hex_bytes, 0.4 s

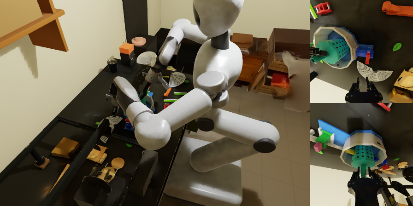R -102 852 942, -48 87 -13, 25 0 -97, 33. L -233 862 813, -23 93 29, -21 25 -95, 26. Camera 976, 0 69 72, 100 0 0

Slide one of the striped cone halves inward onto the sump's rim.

7D778D5E87AC79E77688255192AA356906EAA0F98C
